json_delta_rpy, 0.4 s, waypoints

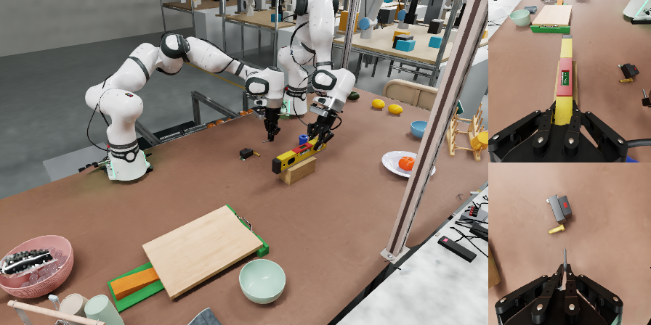R 211 129 58, 1 -6 -100, -98 21 -2, 10. L 460 153 118, 2 -57 -82, -100 -1 -2, 33. Camera 1270 -850 857, -67 51 -55, 61 79 -1

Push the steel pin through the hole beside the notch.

{"right": {"position": {"x": -5.7, "y": -5.7, "z": 5.0}, "rotation": {"roll": -0.1, "pitch": 0.9, "yaw": -0.2}, "grip": 0.00}, "left": {"position": {"x": -0.2, "y": 0.1, "z": -0.1}, "rotation": {"roll": 0.0, "pitch": 0.0, "yaw": -0.1}, "grip": 0.00}}
